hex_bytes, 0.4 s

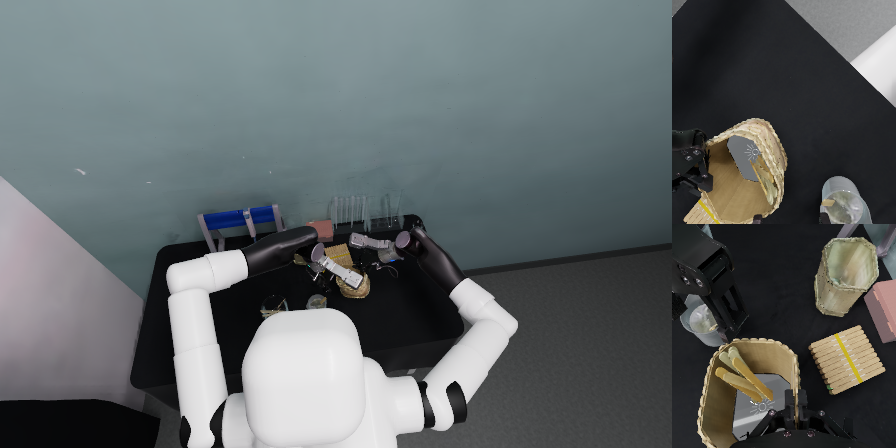R 59 1044 626, -65 74 16, 13 -10 99, 3. L -26 1019 549, 27 96 9, -52 22 -83, 55. Camera 1213, -1 79 62, 100 1 0

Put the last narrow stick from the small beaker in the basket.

800800800800800800FFF77C8DA8296B177DB33311
